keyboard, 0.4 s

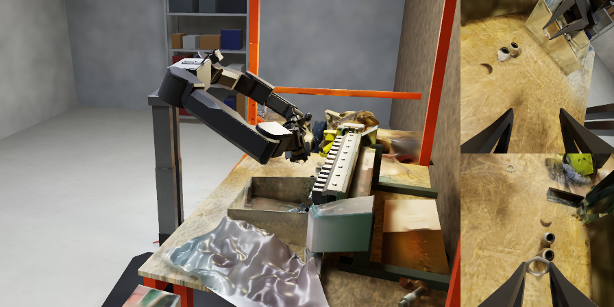R 299 660 1725, 32 73 61, 95 -23 -22, 26. L 297 642 1933, -12 49 -87, -79 -57 -21, 52. Base. Camera 797, 0 34 94, 100 0 0

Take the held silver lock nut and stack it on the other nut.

R> a10 r19 w27 i11 q10 l9 x26 L> a2 r23 s24 k15 q3 j4 x8
